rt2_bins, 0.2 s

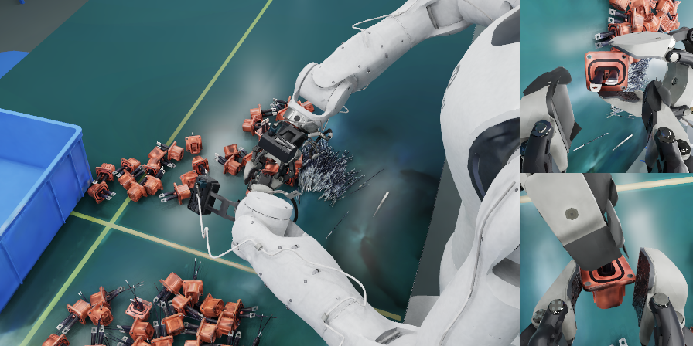R 447 -40 106, 31 74 -59, 95 -23 21, 42. L 439 -9 125, 35 -75 -57, -9 -63 77, 52. Camera 144 727 1001, 25 -65 -72, -93 -36 0

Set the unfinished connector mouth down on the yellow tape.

0 128 128 128 128 128 128 204 133 116 119 127 127 130 143
